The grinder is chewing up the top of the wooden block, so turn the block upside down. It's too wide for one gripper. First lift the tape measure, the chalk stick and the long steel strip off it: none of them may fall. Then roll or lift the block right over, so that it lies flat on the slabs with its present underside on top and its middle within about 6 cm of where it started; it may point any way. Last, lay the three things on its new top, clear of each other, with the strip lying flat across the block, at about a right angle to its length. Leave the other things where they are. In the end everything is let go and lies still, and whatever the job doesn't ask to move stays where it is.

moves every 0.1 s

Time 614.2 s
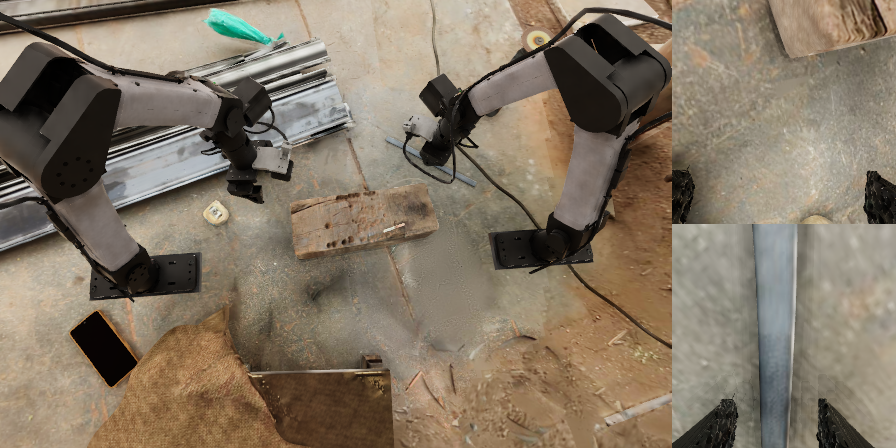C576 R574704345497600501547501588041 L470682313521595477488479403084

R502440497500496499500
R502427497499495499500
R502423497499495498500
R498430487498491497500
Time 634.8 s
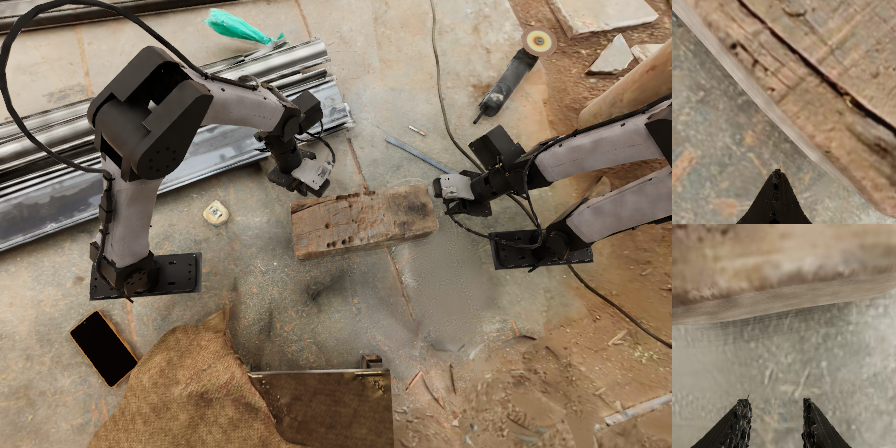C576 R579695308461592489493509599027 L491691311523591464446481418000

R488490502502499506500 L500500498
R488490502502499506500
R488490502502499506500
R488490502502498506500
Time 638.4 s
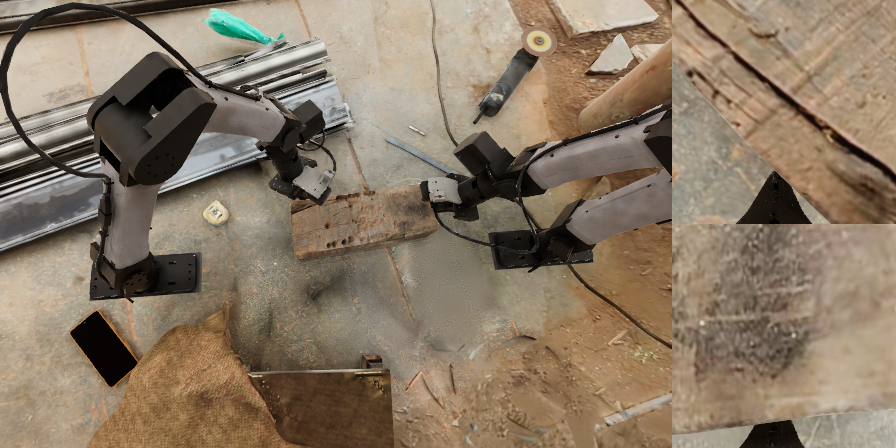C576 R569693305457589489491508599000 L492693307522591466447482417000

R474491512503497507500 L497489440483502501500
R473491514502497507500 L497488438483502500500
R473491515502496507500 L497488439484502499500
R473491516502495507500 L498487441484501497500
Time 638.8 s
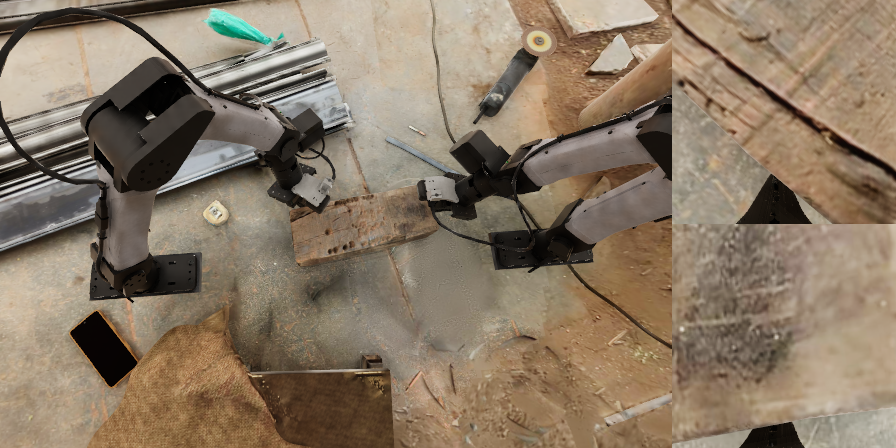C576 R568693305458590487491510599000 L491693302522592466446482418000

R473490517502494508500 L499487442485501497500
R473490517502494508500 L500486443485501496500
R473490518502494509500 L501486444485501496500
R472490517502494509500 L503485445486501495500
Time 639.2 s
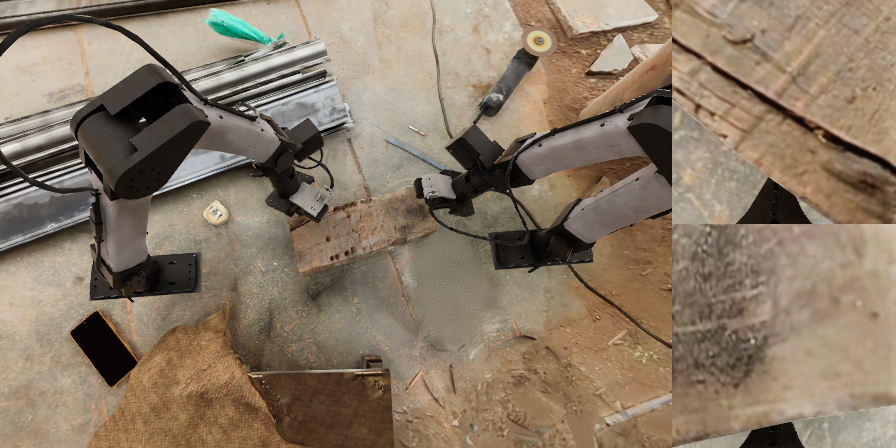C576 R567694307460590484488512599000 L490693298523592467446484417000

R472490517502494509500 L504485446486500495500
R472490517501494509500 L505485448487500494500
R473491516501494508500 L506485450487501493500
R473491516501494508500 L508484452488501492500
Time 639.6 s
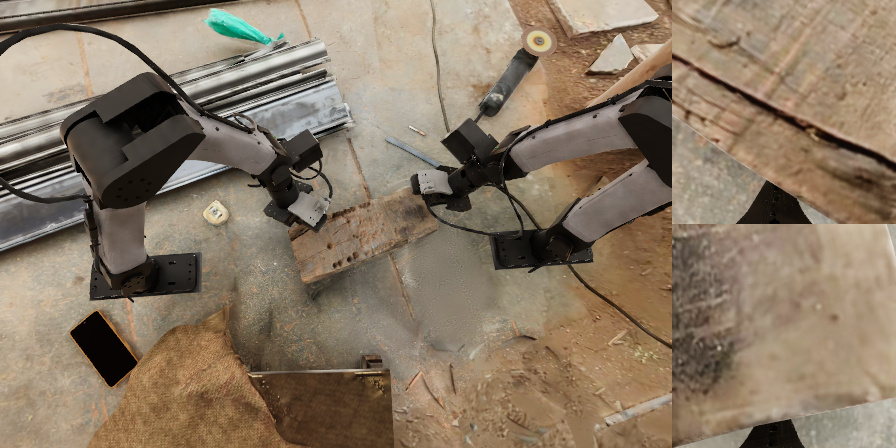C576 R565694309460590482485513598000 L490693293524592468447485416000

R474491514501494508500 L509484453488501492500
R473491514501494508500 L511484453489501492500
R473492514501494508500 L512483454489501491500
R474492513501494508500 L513482457490501490500
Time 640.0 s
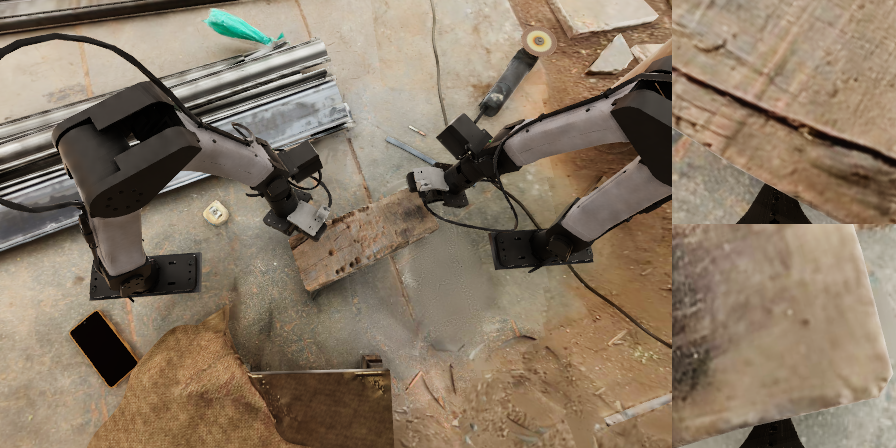C576 R564693310461590480482514597000 L490693288525592469448485416000

R474492513500494508500 L515482459490501489500
R475493512500494508500 L517481460491501488500
R475493512500494507500 L518481462491501488500
R476493510500494507500 L520481463492502487500
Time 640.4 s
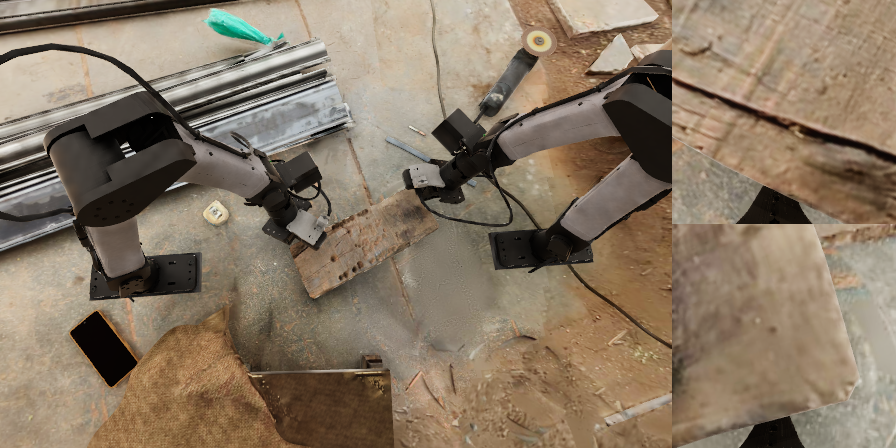C576 R562693312462590478479514597000 L490693283526592470449486415000

R476493510499495507500 L522480464492502487500
R477494509499495507500 L523480465492502486500
R477494508499495506500 L525479466493502486500
R478494508499494506500 L526478467493502485500
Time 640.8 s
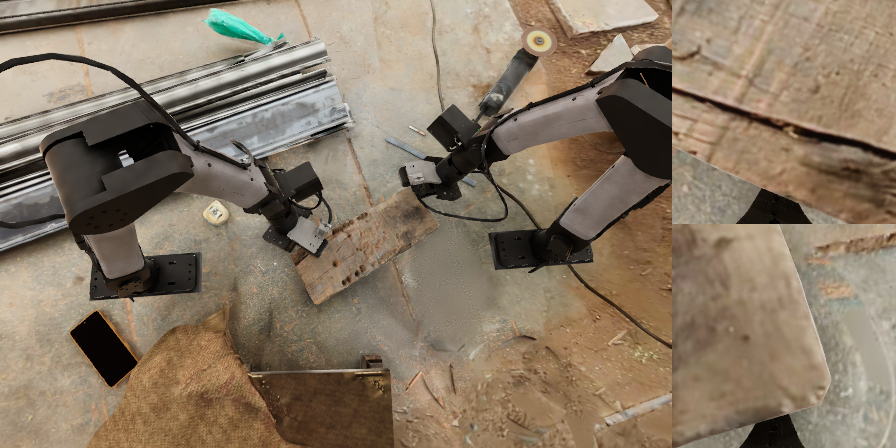C576 R560693313462590477477515596000 L491693280526592471450487415000

R478495507499494506500 L527478467493502484500
R478495506499494506500 L529477468494502483500
R479495505498494505500 L530476469494502483500
R480496505498495505500 L531476470494502483500
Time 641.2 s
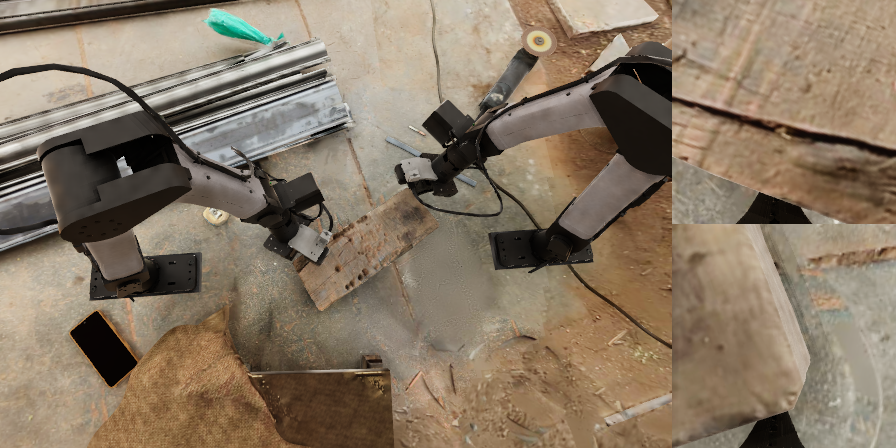C576 R558693315462589475475516595000 L492693276527592472450488414000

R480496503498495504500 L533475471494502482500
R481497502498494504500 L535474472495502481500
R482497501497494504500 L536473473495502480500
R483498500497494503500 L538472473496502480500
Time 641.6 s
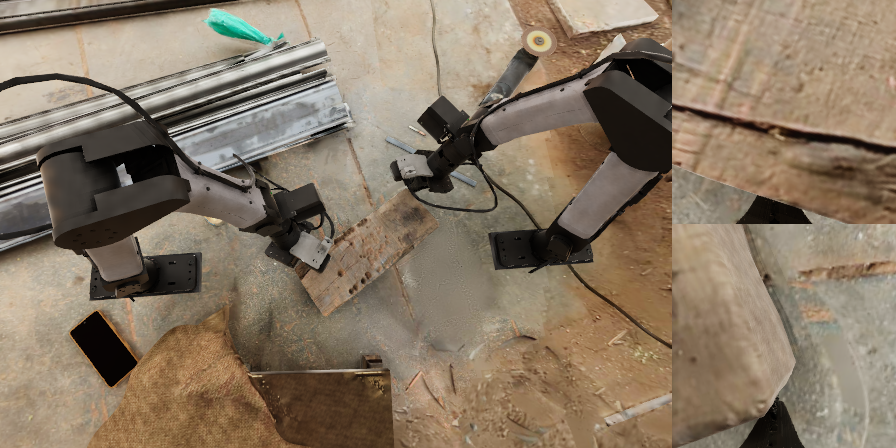C576 R555692317462589474473516595000 L493693272527592473451489413000

R484499499497494503500 L539471475496502479500
R484499498497494503500 L540471476496502479500
R487499497497495502500 L539471479496503479500
R489500496497495501500 L540470480496502478500
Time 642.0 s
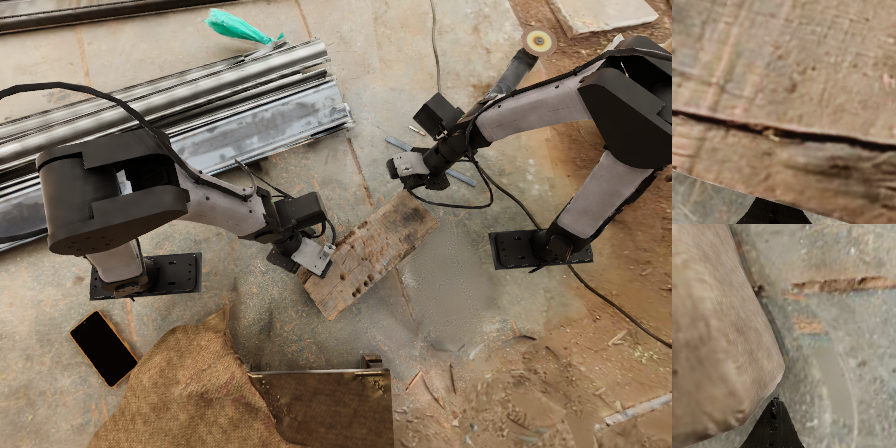C576 R552692318461588473470515594000 L493693270527593474452490413000

R489500496497495501500 L542470479496503478500
R492502496497495499500 L543470478497503477500
R496504496496496498500 L544469478497503477500
R498504495496496498500 L543469481496503477500
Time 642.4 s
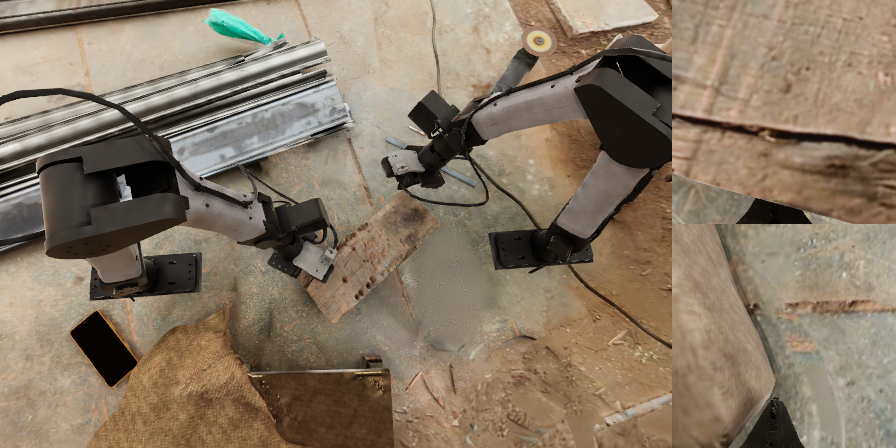C576 R549691319459587473468514594000 L495693268528593475452491413000

R501504494496497497500 L541469484496503477500
R502504493496497497500 L540470485496503478500
R502504493496497497500 L540470485496503477500
R502504494496497497500 L540470485496503477500
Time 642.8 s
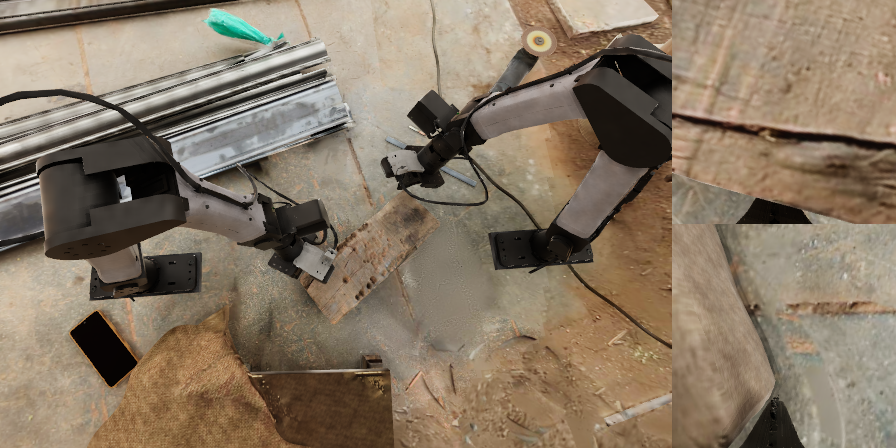C576 R549691318460587472467514593000 L495693268528593475453491412000

R501504494496497497500 L540470485496504477500
R501504494496498497500 L540470485496504478500
R501504494496498497500 L541469485496504478500
R502504494496498497500 L541469485496504478500
R502504494496498497500 L540470485496504478500
R502504494496498497500 L541469485496504478500
R502504494496498497500 L541469485496504478500
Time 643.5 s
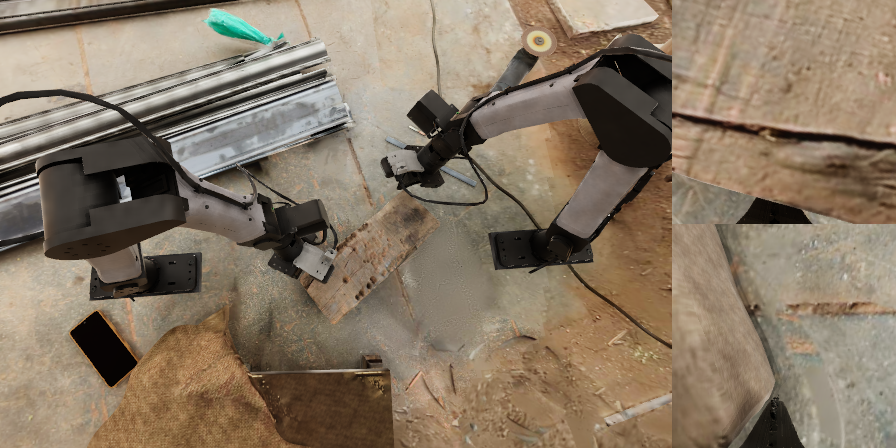C576 R549691318460587472467515593000 L495693268528593475453491412000

R502504494496498497500 L541469485496504478500
R502504494497498498500 L540470485496504478500
R501502495 L540470485496504478500
R501501497 L541469485496504478500
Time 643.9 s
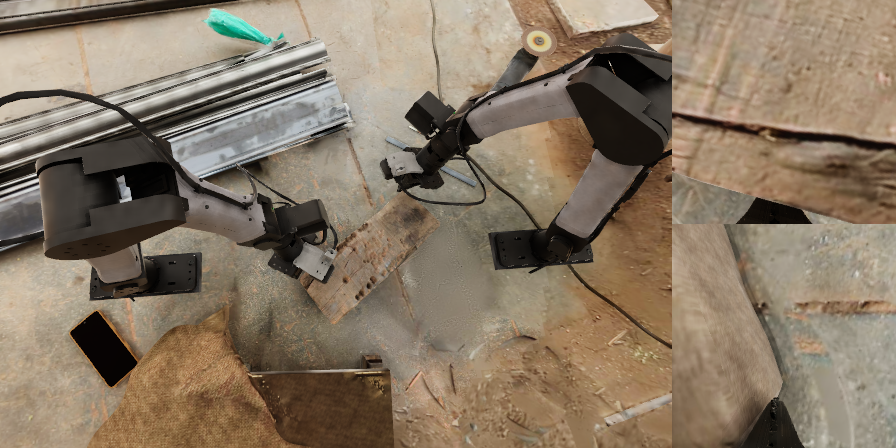C576 R550692317462587469466518592000 L495693268528593475453491412000

L540470485496504478500
L541469485496504478500
L541469485496504478500
R500490501501503499500 L540469485496504478500
R499479503502507499500 L541469485496504478500
R499459505504514499500 L540470485496504478500
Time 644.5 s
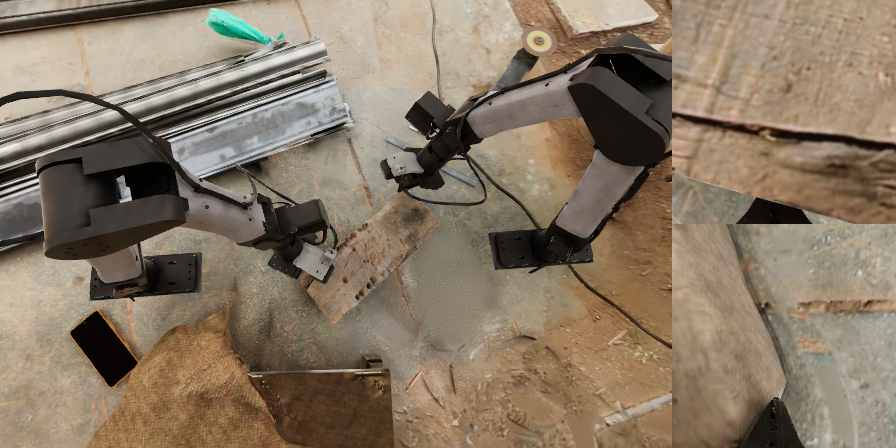C576 R549690317462587469468518593000 L495693268528593475453491412000

R498440507507519499500 L540470485496504478500
R504444498509524497500 L541469485496504478500
R513460487508527495500 L540469485496504478500
R523485473506529492500 L541469485496504478500
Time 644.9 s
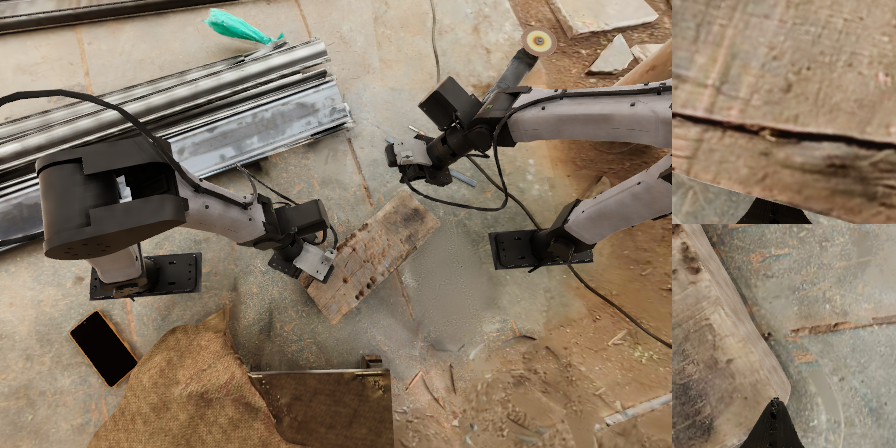C576 R547672313455587482483511598000 L495693268528593475453491412000

R528499468506531491500 L540470485496504478500
R522503481506527494500 L541469485496504478500
R517500486509528497500 L541469485496504478500
R513498488511530499500 L540470485496504478500
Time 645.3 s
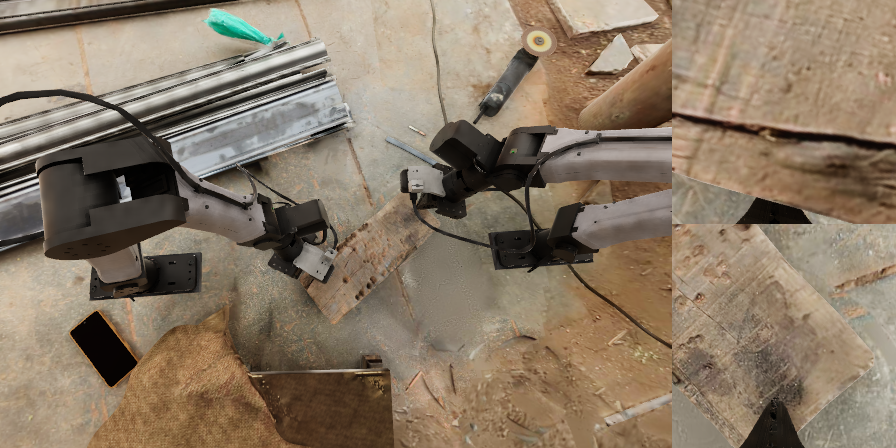C576 R555673301461592489500512599000 L495693268528593475453491412000

R509497491512526501500 L540470485496504478500
R508496490512527502500 L541469485496504478500
R509496490513531503500 L540469485496504478500
R509497492512527503500 L541469485496504478500
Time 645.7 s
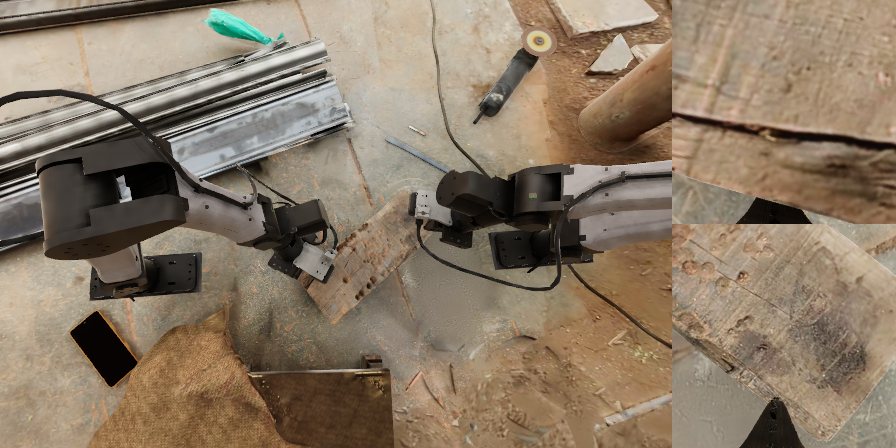C576 R559673287464593501515504599000 L495693268528593475453491412000

R512497492512530503500 L541469485496504478500
R515498491513533502500 L540470485496504478500
R515499494512529502500 L541469485496504478500
R514507497512531503500 L541469485496504478500
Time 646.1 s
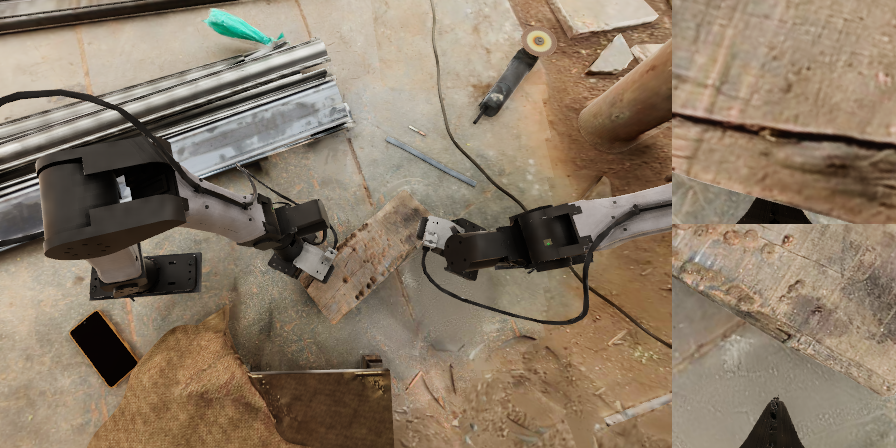C576 R562674277467594513531498595000 L495693268528593475453491412000

R512516501513535504500 L541469485496504478500
R508525503513531504500 L540470485496504478500
R501524510512527507500 L540470485496504478500
R492519516510523511500 L541469485496504478500
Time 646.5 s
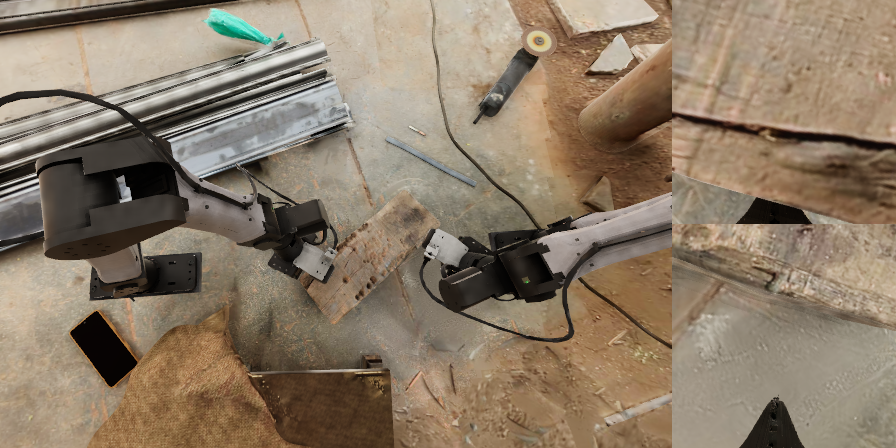C576 R569683274480594527549486586000 L495693268528593475453491412000

R487509515509517513500 L540469485496504478500
R488508513508513512500 L541469485496504478500
R489507512507510511500 L540470485496504478500
R491509513507509510500 L540470485496504478500
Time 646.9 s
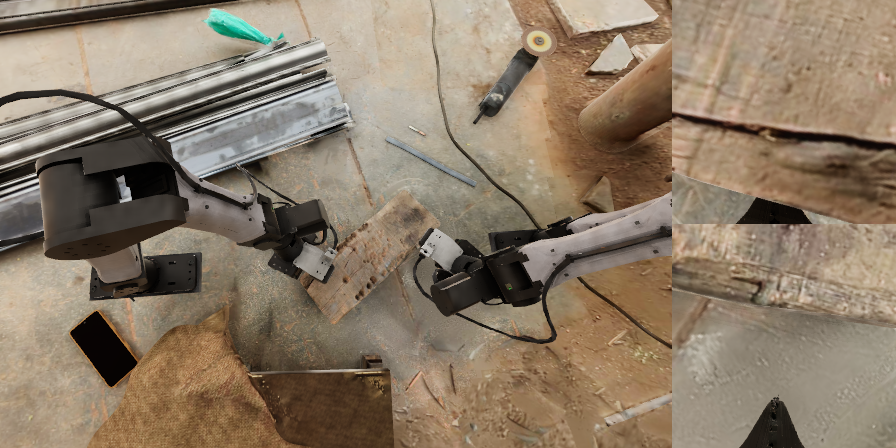C576 R567688274480593530558486580000 L495693268528593475453491412000

R491507512507508510500 L541469485496504478500
R492506512508507509500 L540469485496504478500
R492505513508506509500 L540470485496504478500
R493504513508506509500 L540470485496504478500
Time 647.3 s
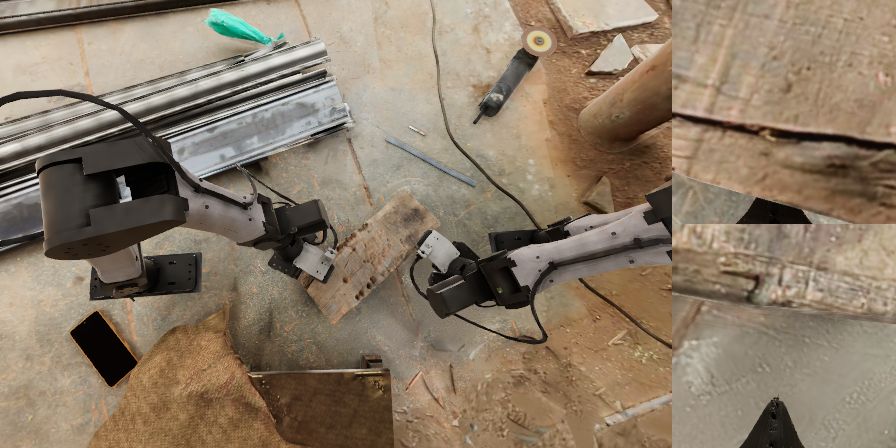C576 R567691274481593532561486578000 L495693268528593475453491412000

R492504513508506509500 L540470485496504478500
R494502513508505508500 L540470485496504478500
R494499513507505508500 L541469485496504478500
R493496513507504509500 L540470485496504478500
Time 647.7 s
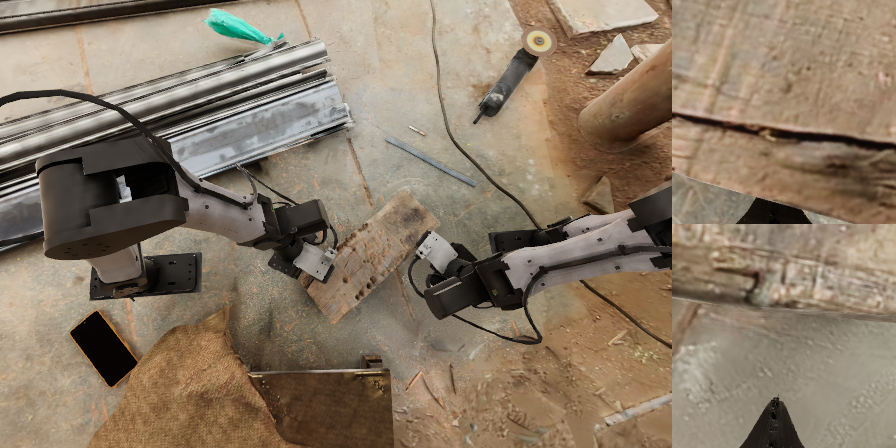C576 R566693274481593533562486577000 L495693268528593475453491412000

R493495513507504508500 L540470485496504478500
R494495514507503508500 L541469485496504478500
R495495514507503507500 L540469485496504478500
R495495514507503507500 L540470485496504478500
R495495514508503507500 L540470485496504478500
R495495514508503507500 L541469485496504478500
R496495514508503507500 L541469485496504478500
R495495514507503507500 L540470485496504478500
R495495514507503507500 L540470485496504478500
R495495514507503507500 L540469485496504478500
R496495514507503507500 L540470485496504478500
